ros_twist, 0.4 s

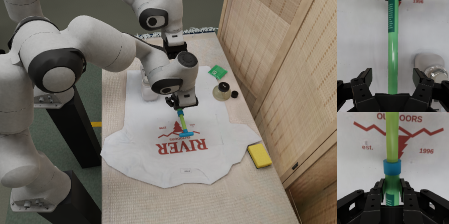R 562 -15 112, 0 17 -99, -100 -1 0, 23. L 562 153 187, 0 -17 -98, -100 -1 0, 63. Camera 371 -687 995, 12 59 -80, 98 -19 1

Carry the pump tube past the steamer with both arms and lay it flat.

right_twist: {linear: {x: 0.000, y: 0.000, z: 0.000}, angular: {x: 0.00, y: 0.00, z: 0.00}}
right_gripper: {position: 0.000}
left_twist: {linear: {x: -0.002, y: -0.016, z: -0.103}, angular: {x: 0.00, y: 0.00, z: 0.00}}
left_gripper: {position: 0.063}
